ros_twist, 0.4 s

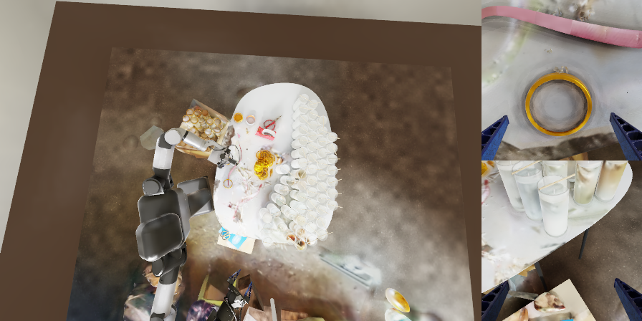R 348 -505 226, 71 42 -56, 52 -86 2, 103. L 382 288 44, 14 -11 -98, -65 -76 -1, 102. Camera 469 153 1167, 2 9 -100, 97 -23 0

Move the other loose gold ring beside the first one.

right_twist: {linear: {x: 0.000, y: 0.000, z: 0.000}, angular: {x: 0.00, y: 0.00, z: 0.00}}
right_gripper: {position: 0.103}
left_twist: {linear: {x: 0.001, y: 0.000, z: -0.052}, angular: {x: 0.00, y: 0.01, z: 0.00}}
left_gripper: {position: 0.103}
